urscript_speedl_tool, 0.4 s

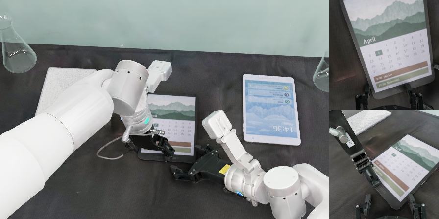R 53 822 416, -63 55 55, 71 11 70, 70. L -30 824 439, 15 99 5, 94 -13 -30, 70. Camera 840, 0 83 56, 100 0 0

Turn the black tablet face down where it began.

speedl(in_tool([-0.001, -0.006, 0.001, 0.00, 0.00, 0.00]), a=5) # right
rq_move(0) # right
speedl(in_tool([-0.001, 0.027, -0.013, -0.03, 0.58, 0.04]), a=5) # left
rq_move(1) # left
